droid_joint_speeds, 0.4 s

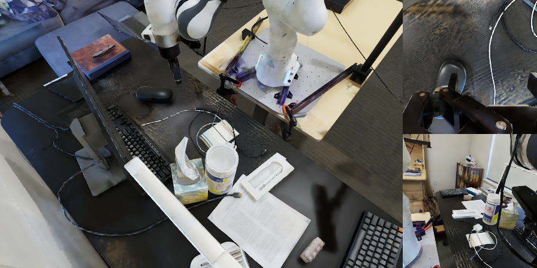R joints -13 -2 -21 -143 3 137 -3, 369 -240 198, -5 8 -100, 54 84 3, 87. Camera 860 320 951, -40 -35 -85, -66 75 0

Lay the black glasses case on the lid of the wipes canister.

[-0.07, 0.38, -0.04, 0.18, 0.22, 0.30, 0.17, 0.01]
